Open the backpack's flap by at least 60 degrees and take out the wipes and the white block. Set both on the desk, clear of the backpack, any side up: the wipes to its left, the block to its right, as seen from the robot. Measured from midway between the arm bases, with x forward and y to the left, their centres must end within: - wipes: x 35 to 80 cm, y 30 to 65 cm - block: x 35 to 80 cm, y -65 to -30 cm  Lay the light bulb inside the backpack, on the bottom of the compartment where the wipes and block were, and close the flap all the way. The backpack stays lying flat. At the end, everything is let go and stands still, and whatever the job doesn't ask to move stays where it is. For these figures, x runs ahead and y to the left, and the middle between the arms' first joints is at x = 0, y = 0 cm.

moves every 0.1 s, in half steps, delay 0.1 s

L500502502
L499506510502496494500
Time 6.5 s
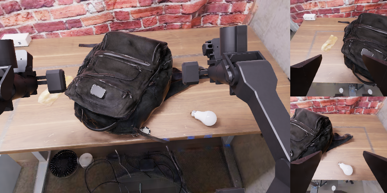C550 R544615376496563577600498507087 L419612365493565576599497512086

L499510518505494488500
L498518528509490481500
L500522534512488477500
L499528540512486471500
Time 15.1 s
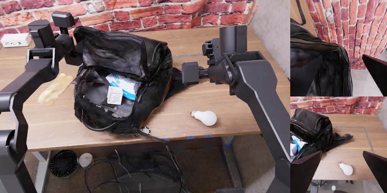C550 R544615376496563577600498507086 L439607424528510596498401511086

L507500513504500498500
L503500512504502500500
L505500512
L505500510502502500500
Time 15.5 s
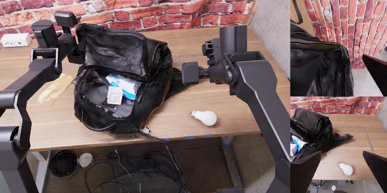C550 R544615376496563577600498507086 L440607427528507596497400508086

L503498508
L501500508504500498500
L503498508
L503500508
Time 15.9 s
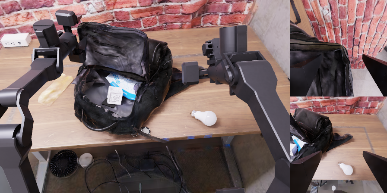C550 R544615376496563577600498507086 L441607428529506596497400507086

L503500508
L503500508502500498500
L503500508
L503498508504502500500
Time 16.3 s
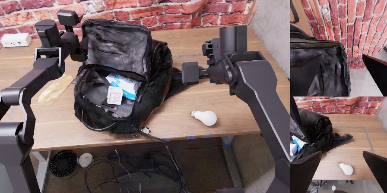C550 R544615376496563577600498507086 L442607430529504596496400506086

L503498508
L504500506
hold
hold
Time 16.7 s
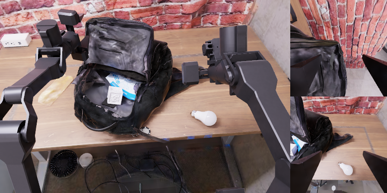C550 R544615376496563577600498507086 L442607432530503595496400504086

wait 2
L496500498
L495502488494498500500
L490508475486494501500
L483510461478492502500
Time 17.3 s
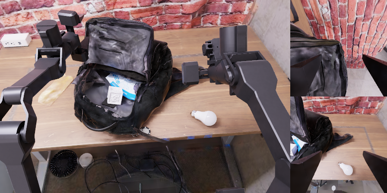C550 R544615376496563577600498507086 L442608430529506596496400507086

L478516446474492504500
L475520432470492506500
L476526418465490508500
L474530406461490507500
